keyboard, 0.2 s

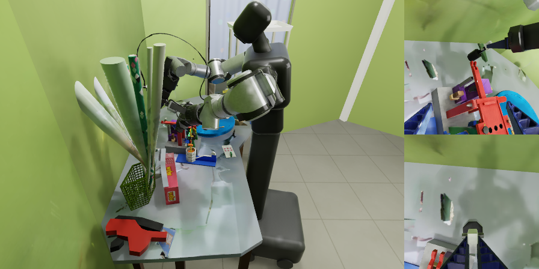R -255 668 1208, -48 87 -9, -12 4 99, 10. L -123 588 996, -60 44 66, 36 -59 72, 81. Camera 886, 0 57 82, 100 0 0

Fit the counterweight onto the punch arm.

R> d9 f5 s25 i2 q3 l1 x10
